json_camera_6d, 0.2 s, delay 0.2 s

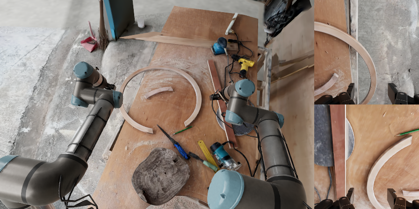R 351 -38 1095, -7 11 99, -99 12 -8, 62. L -288 -94 1110, 10 18 98, -96 -25 15, 61. Camera 1151, 0 -54 -84
{"right": {"position": [0.351, -0.038, 1.095], "rotation": [0.124, 0.988, -0.096, -0.990, 0.116, -0.083], "gripper": 0.062}, "left": {"position": [-0.288, -0.094, 1.110], "rotation": [-0.269, 0.952, -0.147, -0.957, -0.248, 0.148], "gripper": 0.061}}

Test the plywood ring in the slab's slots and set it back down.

{"right": {"position": [0.327, -0.125, 1.247], "rotation": [0.210, 0.974, -0.090, -0.972, 0.197, -0.131], "gripper": 0.061}, "left": {"position": [-0.271, -0.179, 1.263], "rotation": [-0.340, 0.923, -0.177, -0.932, -0.306, 0.195], "gripper": 0.062}}
